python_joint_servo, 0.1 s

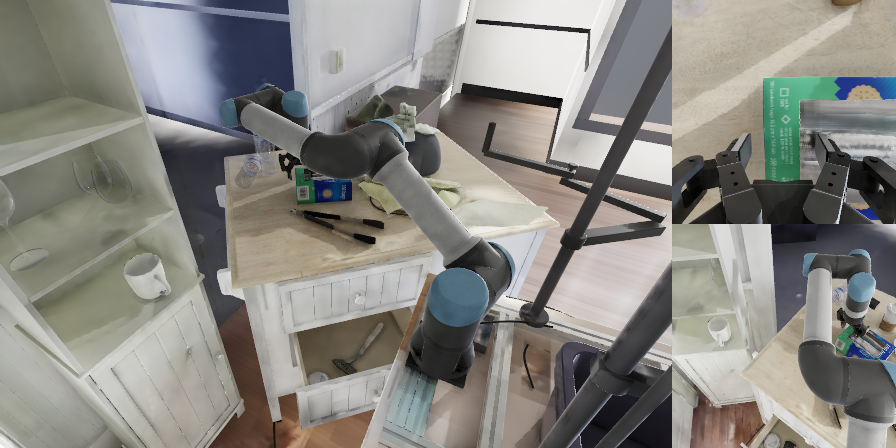R joints -18 -149 -27 -265 -82 219, 608 -378 719, 11 -18 -98, -85 -53 0, 58. Camera 10 575 1344, 35 -72 -60, -90 -43 0
arm.servo_j([-0.319, -2.594, -0.476, -4.619, -1.433, 3.824])
arm.gripper.move(0.058)

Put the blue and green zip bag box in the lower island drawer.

arm.servo_j([-0.320, -2.598, -0.471, -4.622, -1.436, 3.822])
arm.gripper.move(0.054)
